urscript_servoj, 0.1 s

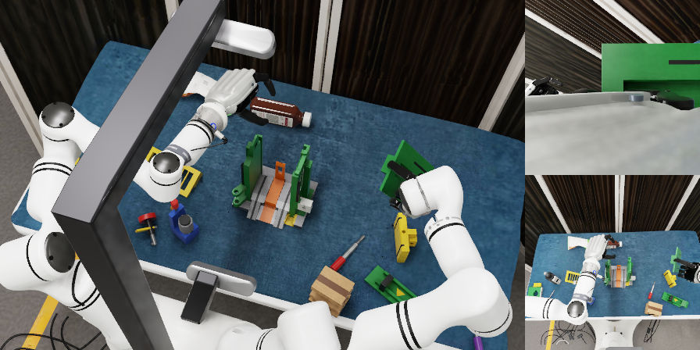R joints 39 -37 60 -101 98 57 -29, 453 -275 310, 73 66 -16, 27 -50 -83, 23, tips -14 79 139, -26 119 138, -27 81 80, -45 84 77, -63 89 72. L joints -72 -83 -54 -115 -6 86 64, 489 6 351, 22 -71 -66, 97 7 25, 52, tips 12 69 143, 25 136 142, 30 85 81, 49 88 78, 67 93 74. Camera -295 -242 1502, 47 16 -87, 31 -95 0
servoj([0.6809, -0.6541, 1.0410, -1.7541, 1.7126, 0.9913, -0.5147]) # right
rq_move(198) # right
set_thumb([-0.014, 0.079, 0.139]) # right
set_index([-0.026, 0.119, 0.138]) # right
set_middle([-0.027, 0.081, 0.080]) # right
set_ring([-0.045, 0.084, 0.077]) # right
set_little([-0.063, 0.089, 0.072]) # right
servoj([-1.2552, -1.4568, -0.9462, -2.0152, -0.0989, 1.5007, 1.1198]) # left
rq_move(126) # left
set_thumb([0.012, 0.069, 0.143]) # left
set_index([0.025, 0.136, 0.142]) # left
set_middle([0.030, 0.085, 0.081]) # left
set_ring([0.049, 0.088, 0.078]) # left
set_little([0.067, 0.093, 0.074]) # left

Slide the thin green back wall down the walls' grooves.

servoj([0.6983, -0.6549, 1.0926, -1.7253, 1.8247, 1.0334, -0.5418]) # right
rq_move(248) # right
set_thumb([-0.014, 0.078, 0.139]) # right
set_index([-0.026, 0.120, 0.138]) # right
servoj([-1.2807, -1.4538, -0.9609, -2.0014, -0.1447, 1.4642, 1.1436]) # left
rq_move(109) # left
set_thumb([0.012, 0.069, 0.142]) # left
set_index([0.025, 0.135, 0.142]) # left
